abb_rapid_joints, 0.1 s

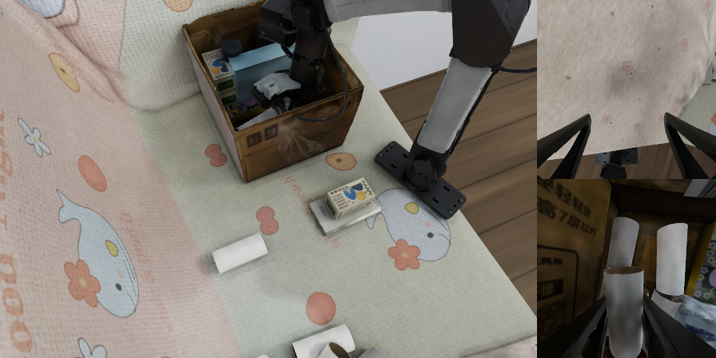R joints -75 98 70 -66 -23 -67, 139 -570 84, 36 15 -92, -10 -97 -20, 40. L joints -17 77 98 -84 -7 -14, 272 249 304, 47 -1 -88, -2 -100 0, 98. Camera 474 -280 671, -31 -33 -89, -74 67 1
T_ROB_R: MoveAbsJ [-74.7,97.6,69.9,-65.5,-22.8,-67.3], vmax, fine, tool0;
T_ROB_R: g_MoveTo 40.2;
T_ROB_L: MoveAbsJ [-17.0,76.9,98.0,-83.9,-7.3,-14.1], vmax, fine, tool0;
T_ROB_L: g_MoveTo 98.1;

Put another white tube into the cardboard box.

T_ROB_R: g_MoveTo 40.9;
T_ROB_L: g_MoveTo 98.2;
